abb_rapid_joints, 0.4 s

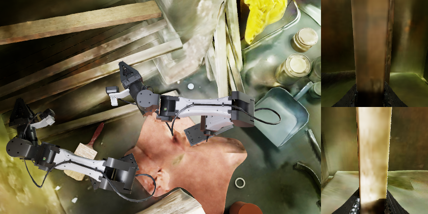R joints 61 72 52 21 54 -90, 296 21 541, 99 12 0, 0 0 100, 21. L joints 51 64 48 17 58 91, 313 388 543, 99 -13 0, 0 0 -100, 21. Camera -110 55 1513, 21 -10 -97, -41 -91 0
T_ROB_R: MoveAbsJ [61.4,72.2,51.7,21.2,53.7,-90.1], vmax, fine, tool0;
T_ROB_R: g_MoveTo 20.8;
T_ROB_L: MoveAbsJ [51.2,64.3,47.5,16.6,58.2,90.5], vmax, fine, tool0;
T_ROB_L: g_MoveTo 20.6;

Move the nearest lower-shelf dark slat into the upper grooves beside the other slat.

T_ROB_R: MoveAbsJ [51.5,79.3,53.8,28.2,37.2,-90.2], vmax, fine, tool0;
T_ROB_R: g_MoveTo 0.0;
T_ROB_L: MoveAbsJ [46.0,67.6,46.2,23.3,46.3,89.6], vmax, fine, tool0;
T_ROB_L: g_MoveTo 0.0;
